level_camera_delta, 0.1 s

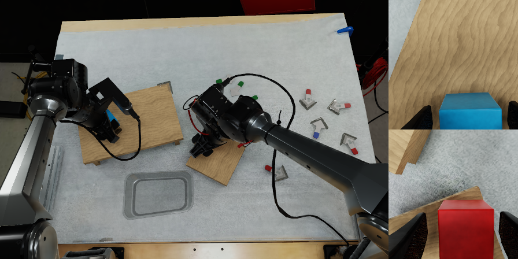R 25 762 273, -18 96 20, 74 0 67, 61. L -228 744 307, 20 96 18, 66 0 -75, 61. Camera 837, -2 93 36, 100 2 0

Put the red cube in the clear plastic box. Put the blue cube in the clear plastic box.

R500500500500500500459 L500500500500500500460
